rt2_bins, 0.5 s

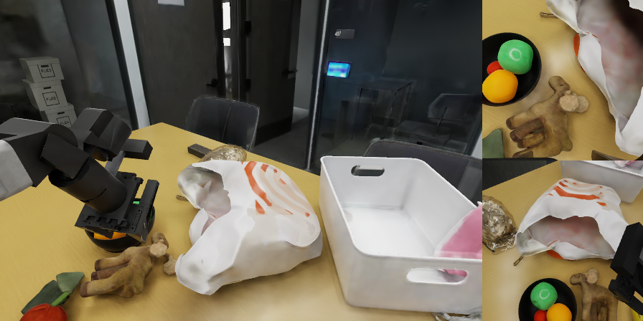R 265 68 161, 50 22 -84, 37 -93 -2, 68. Camera 72 -319 510, 74 49 -46, 54 -84 -2

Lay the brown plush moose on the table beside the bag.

0 128 128 127 128 129 127 19
